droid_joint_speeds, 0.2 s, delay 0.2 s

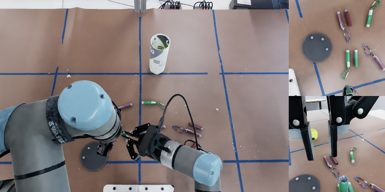R joints 7 -65 93 -17 73 15, 291 39 122, 38 77 -52, 90 -45 0, 11. L joints -20 -131 -120 -63 -104 -150, 277 70 209, 0 0 -100, 96 -28 0, 22. Camera 186 -20 795, 35 -1 -94, -2 -100 1

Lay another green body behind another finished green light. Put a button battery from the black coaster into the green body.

[-0.01, 0.14, 0.16, -0.90, -0.24, 0.70, 1.00, 0.02, 0.15, -0.11, -0.04, 0.01, -0.01, 0.74]
